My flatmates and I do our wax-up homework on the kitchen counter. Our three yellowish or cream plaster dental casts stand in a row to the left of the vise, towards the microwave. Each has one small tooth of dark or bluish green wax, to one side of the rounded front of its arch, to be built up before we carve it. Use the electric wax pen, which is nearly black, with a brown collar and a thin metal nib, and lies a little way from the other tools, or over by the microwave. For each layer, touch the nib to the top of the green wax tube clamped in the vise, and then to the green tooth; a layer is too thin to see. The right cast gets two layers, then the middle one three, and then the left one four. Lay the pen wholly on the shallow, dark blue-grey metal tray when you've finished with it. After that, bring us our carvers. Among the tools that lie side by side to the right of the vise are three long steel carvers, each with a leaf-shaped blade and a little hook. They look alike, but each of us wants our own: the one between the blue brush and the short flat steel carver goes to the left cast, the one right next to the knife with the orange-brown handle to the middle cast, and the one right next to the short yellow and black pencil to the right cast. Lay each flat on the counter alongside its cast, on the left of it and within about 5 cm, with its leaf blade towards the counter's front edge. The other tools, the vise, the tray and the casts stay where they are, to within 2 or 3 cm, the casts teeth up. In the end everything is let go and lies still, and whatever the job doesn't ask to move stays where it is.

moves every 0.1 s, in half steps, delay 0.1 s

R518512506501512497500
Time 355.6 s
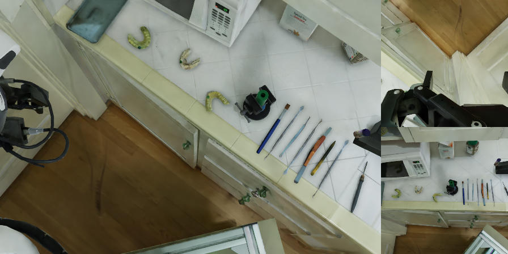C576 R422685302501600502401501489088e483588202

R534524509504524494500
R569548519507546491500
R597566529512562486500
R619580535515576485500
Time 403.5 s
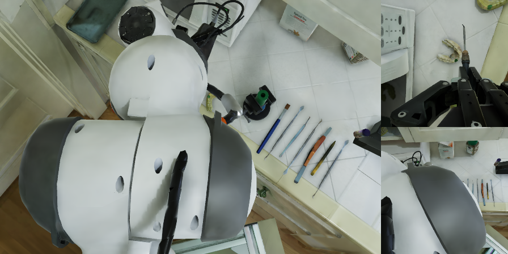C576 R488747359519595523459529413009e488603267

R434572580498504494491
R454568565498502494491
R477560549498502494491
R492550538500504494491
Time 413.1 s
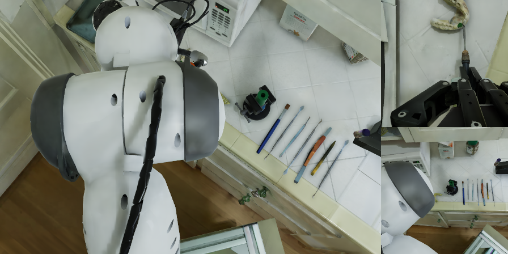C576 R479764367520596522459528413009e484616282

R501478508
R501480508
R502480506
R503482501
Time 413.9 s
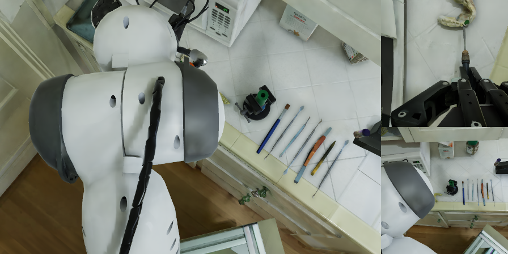C576 R479761370520595523459530414009e484615281

R502500490
R501502491
R500502494
hold
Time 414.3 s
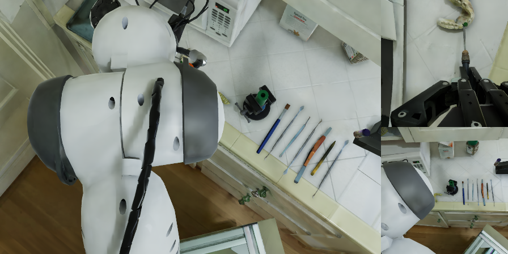C576 R479761369521595523459529414009e483615281

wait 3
R501504502
R502508504
R502512504
R502516504
R499518503
R499520503
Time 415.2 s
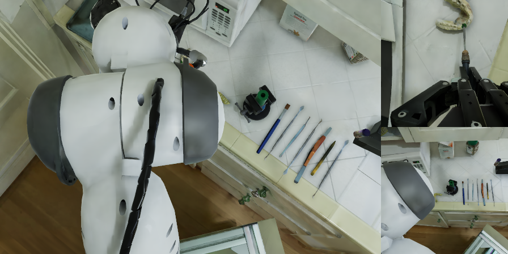C576 R479762368521595522459530414009e483615281

R498520505
R498518505
R499518507
R497516508
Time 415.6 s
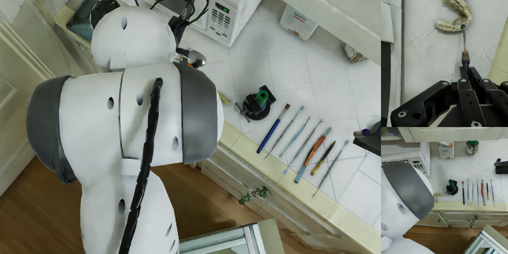C576 R479762368521595522459529414009e483615281

R497516508
R497514508
R496512510
R497506512
R497504512
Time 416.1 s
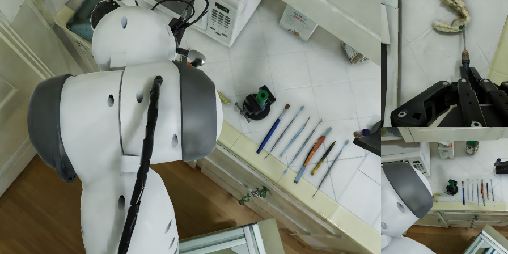C576 R479764368522595522459529414009e483616282

R497500508
hold
hold
hold
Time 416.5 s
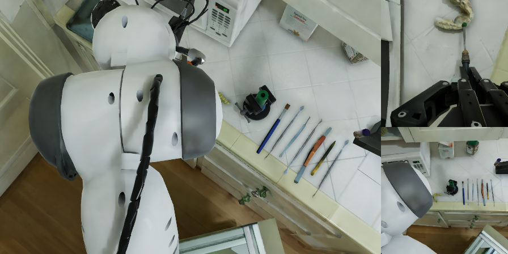C576 R479764369521595523459530414009e483616282

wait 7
R504482490
R510462483
R536434463
R565406442
R596390425
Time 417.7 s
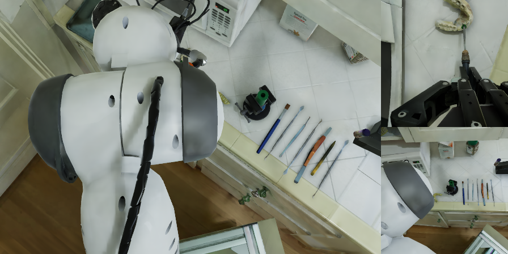C576 R482760367521595523458530414009e485613278

R616386410
R625392400
R624402393498498505491
R620410393
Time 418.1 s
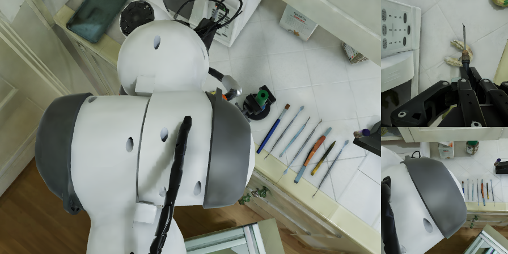C576 R501747358521595523458530414009e492603266

R621416395
R609428404
R597440411
R573462426
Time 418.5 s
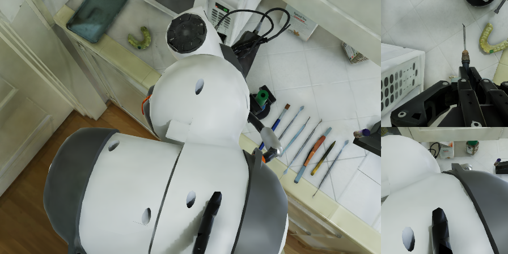C576 R521738345520595523458529414009e496596254

R557482439
R535500455
R524512468
R513514479
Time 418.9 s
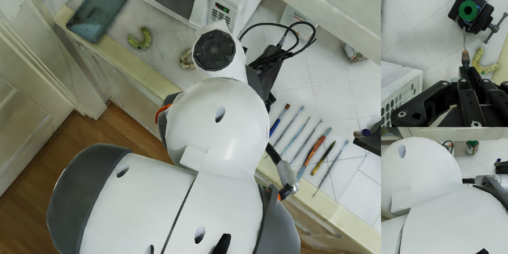C576 R528738337519595523457529414009e498594250

R509514490
R507514495
R504510498
R503506501
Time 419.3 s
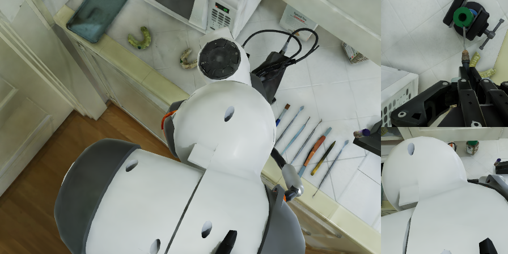C576 R529740336519596523459529414009e499594251

hold
hold
hold
R499502503
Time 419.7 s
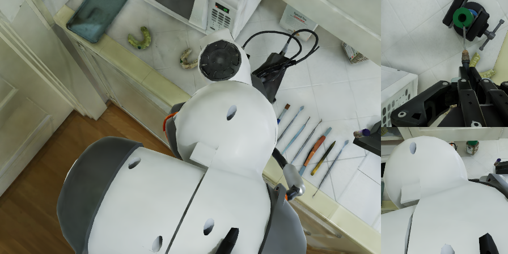C576 R529740336519595523459529414009e499595251

R499504503
R499504503
R501504502
R501504502
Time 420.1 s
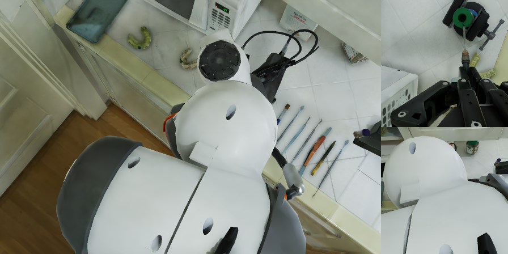C576 R529740336519595523459529414009e499595251

R501504502
R501504502
R501504502
hold
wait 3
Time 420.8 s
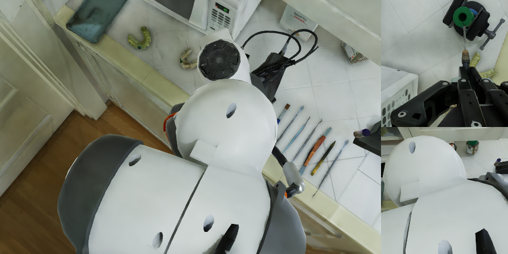C576 R529741336519595523459529414009e499595252

R495486504
R488470507
R459470522
R436470533
R403482547
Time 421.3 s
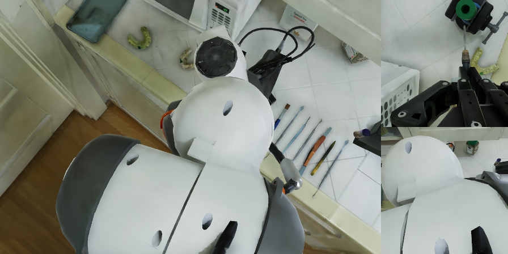C576 R525740340518595524459530414009e498595253

R375492559
R356504571
R351514578
R355520583498502496491
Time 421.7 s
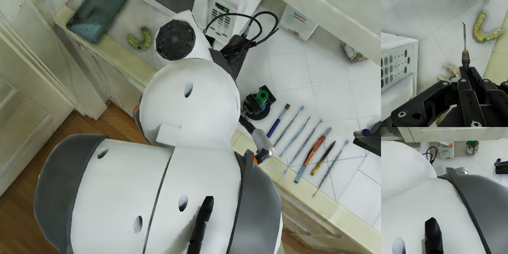C576 R503740349517595524459529414009e493597257

R358524586
R361526587
R362526589498502496491
R362530590
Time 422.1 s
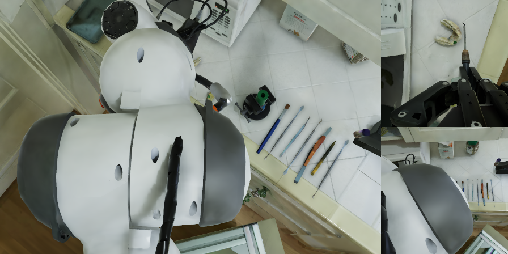C576 R480745361516596525459529414009e486603267

R360534591
R371544585499502498491
R382550580
R410550564
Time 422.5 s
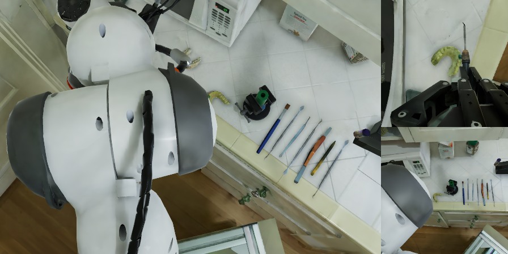C576 R458752372516596525459529413009e480612277

R435548551
R460540539
R477532529
R493518520
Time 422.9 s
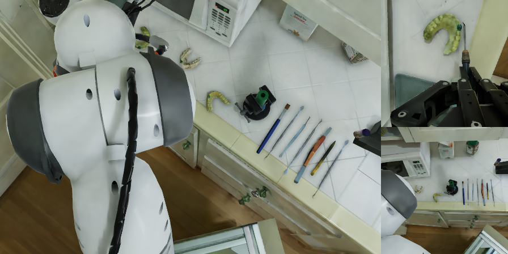C576 R449762378515596525459529413009e475621285

R500508515
R504494509
R503486507
R502480506
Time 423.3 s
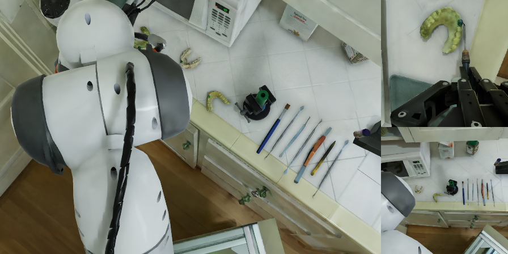C576 R448765379515596524459529414009e475625287

R502478504
R503480503
R503480503
R504482500
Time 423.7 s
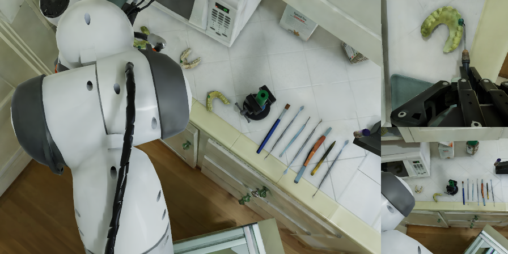C576 R448765380516596525459529414009e474625287

R504484498
R503486497
R502488495
R501492493
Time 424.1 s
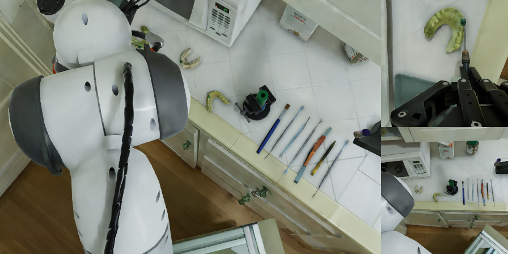C576 R449763380517595525459530414009e474624287

R501498491
R501500491
R501502491
R500502494
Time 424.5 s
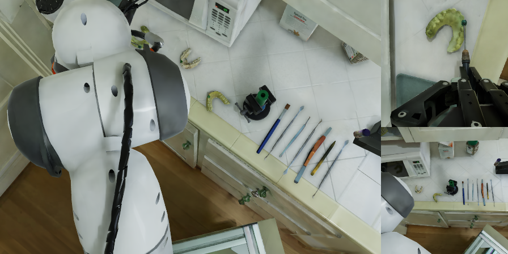C576 R449763380518595524459530414009e474623286

hold
hold
hold
hold
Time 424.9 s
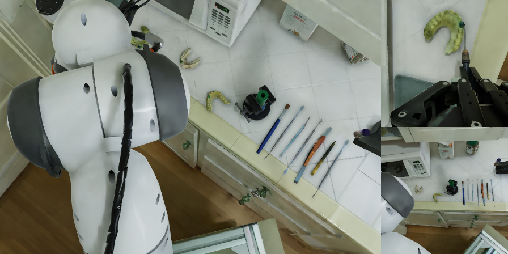C576 R449763379518595524459529414009e474623286

hold
R500504506
R500508511
R500512511
R500518511
R500520511
R500522511
R500522511
R501520513
R499518513
R500516515
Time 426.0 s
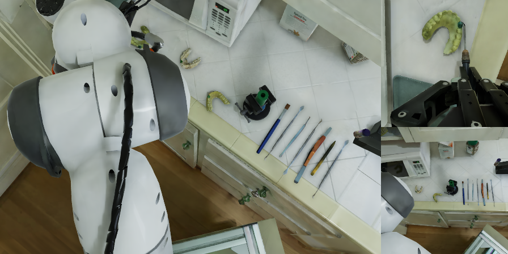C576 R449764379518596524459529414009e474624287

R500514515
R499512513
R498508512
R497502508
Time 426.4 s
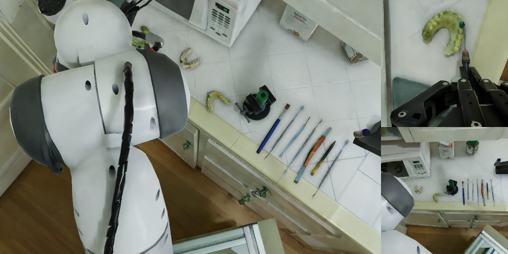C576 R449766380518595524458529414009e474625287

R497500503
hold
hold
hold
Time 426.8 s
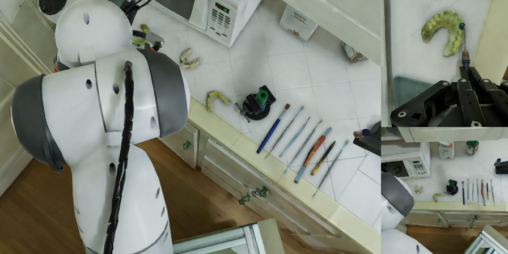C576 R449766381517595524458529414009e474625288

hold
R508480488
R517462480
R550438459
R584418436
R617408416
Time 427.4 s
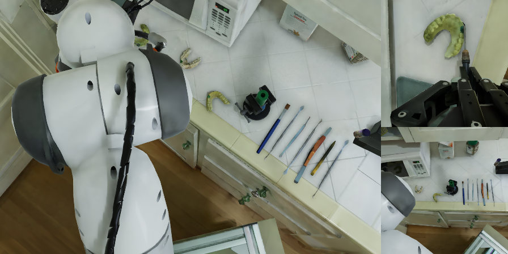C576 R453762380517595525458530415009e477622285

R638406401
R648412392
R648418388
R645424387
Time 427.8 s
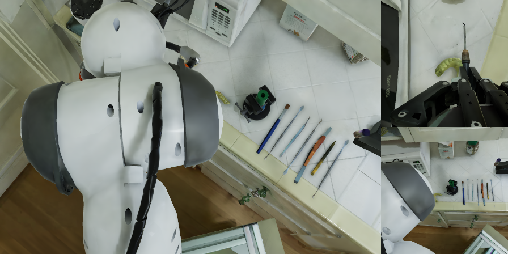C576 R474752370517595525457530415009e485610276

R644428388
R643432390498496501491
R641434393
R640436395
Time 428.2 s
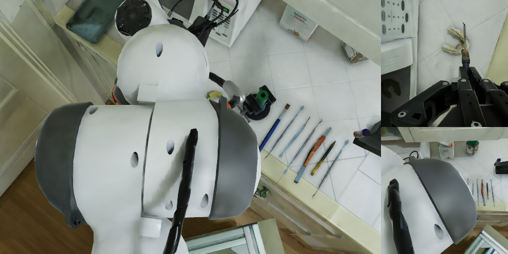C576 R500743356517595525458530414009e493600262

R637436397
R622444403
R610450410
R586468425
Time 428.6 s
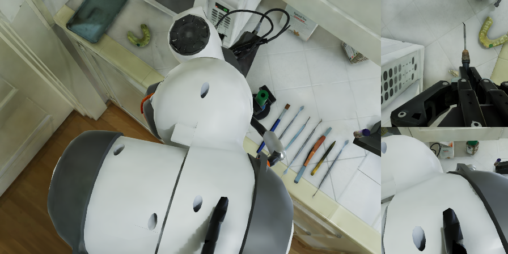C576 R519738345516596524458529414009e498596254

R565482438
R539500453
R522512465
R510516476
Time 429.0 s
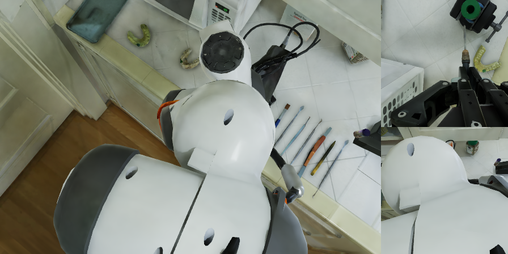C576 R529738338516596524458529414009e500594250

R506518484
R502516490
R500514494
R495508498
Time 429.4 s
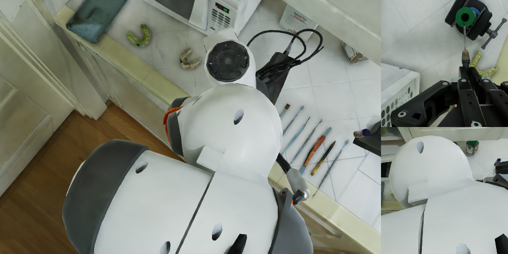C576 R530740336516596524459529414009e501595250

R494502500
R494500500
R494500500
R494500500
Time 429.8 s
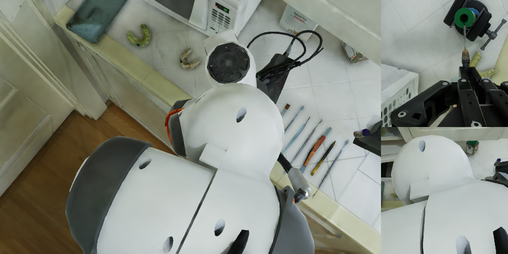C576 R530740336516596524459529414009e501595251

R494500500
R494500500
R496500500
R496500500
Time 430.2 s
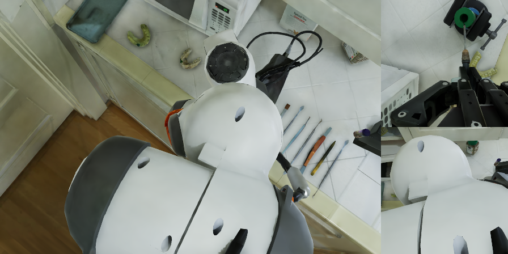C576 R530740337516596524458529414009e501595251

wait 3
R493484503
R485470506
R459470522
R441474531
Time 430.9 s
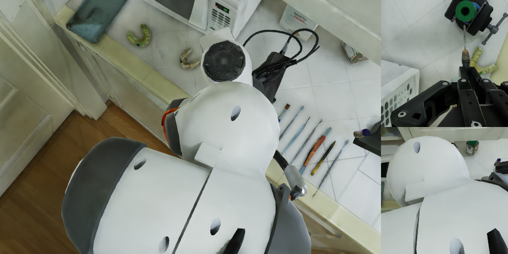C576 R525739339515595526459530414009e499595251

R414488547
R390500564
R372512578
R369522586
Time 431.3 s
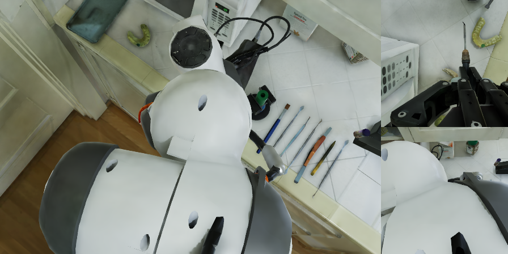C576 R507738346514595526459530414009e495595254

R371532591497502497491
R377536595
R379540599
R378540601
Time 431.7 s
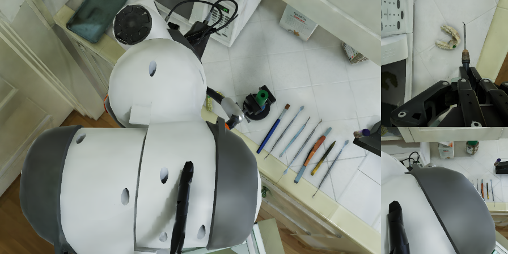C576 R481742360514596526459529414009e488601264

R374546603
R372550604
R383560599498502496491
R394566593
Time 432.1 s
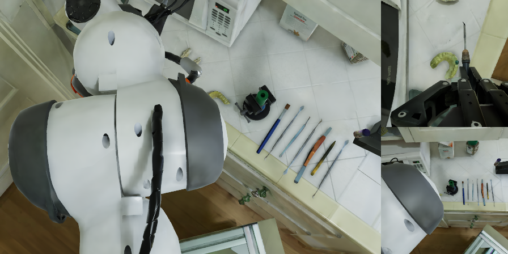C576 R458748372513596526459529413009e481610275

R424570577
R449568565
R478562551
R497554540
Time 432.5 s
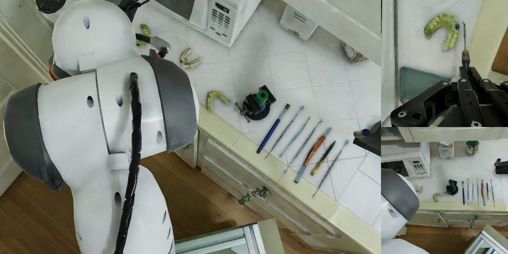C576 R447757378513596526459529413009e476618283

R511540530
R518528523
R519516518
R520506516
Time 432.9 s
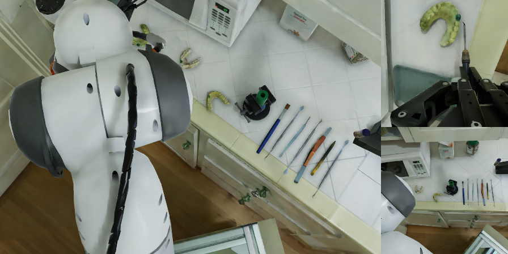C576 R445762380513596526459529413009e475623286

R519502514
R520500511
R521500509
R521502509
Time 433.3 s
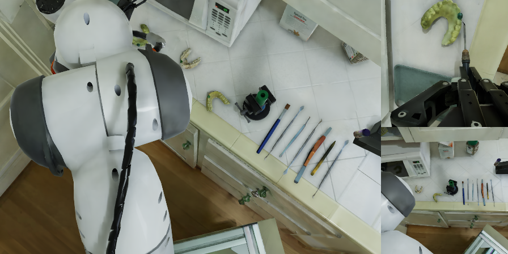C576 R446762381514596526459529414009e475624287

R518502506
R510502504
R505502502
hold
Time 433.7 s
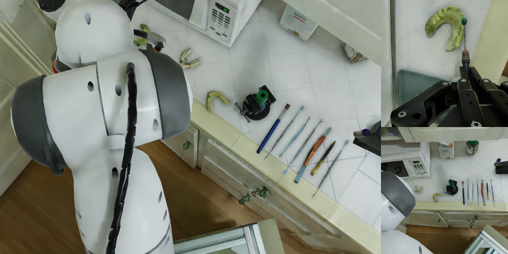C576 R448762382515596525459529414009e475624287

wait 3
R499502498
R499506498
R499512498
R500514500
R500514500
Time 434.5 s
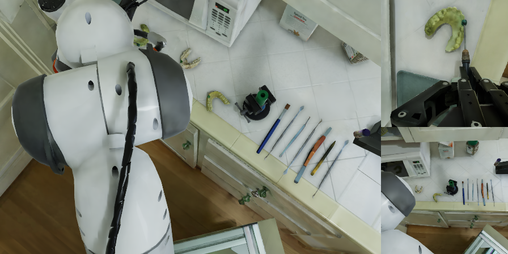C576 R448764382516596525459529414009e475625287

R499512503
R499506503
R500504504
R498500505
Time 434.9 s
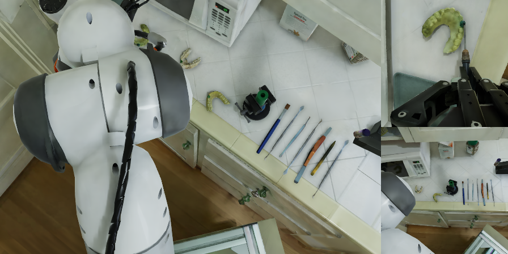C576 R448765382516596524459529413009e475625288

R497500503
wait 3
R506482493
R513464486
R547440463
R581420440
R617410416
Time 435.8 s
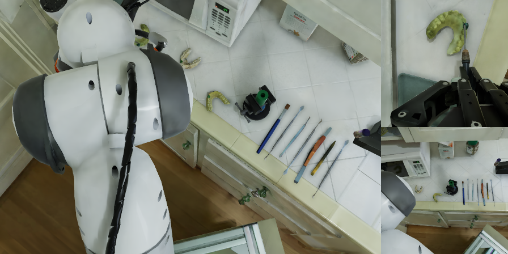C576 R454760380517595525458530414009e478620284

R640410400
R651416389
R650422383499494503491
R648428381499494503491
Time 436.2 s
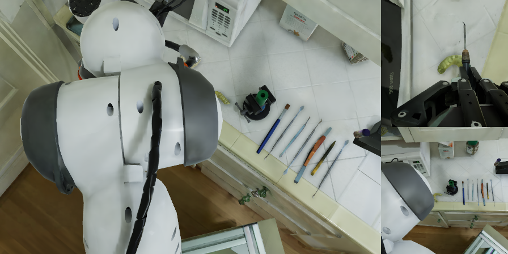C576 R473751371517595525457530415009e485611276

R644432383499494503491
R643434386499494503491
R639436387
R638438390
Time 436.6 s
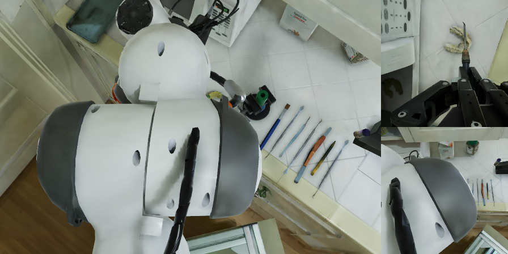C576 R497744358516595525458530414009e493601264

R634440391
R622446399
R612452405
R586468420
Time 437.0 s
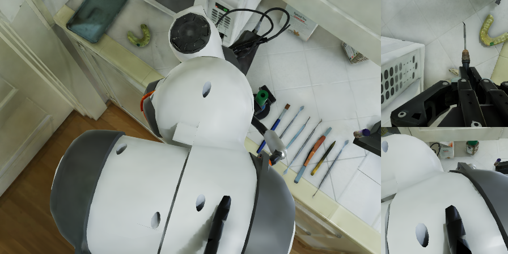C576 R521737345515596524457529414009e498596253

R567482433
R542500450
R525512461
R511516474
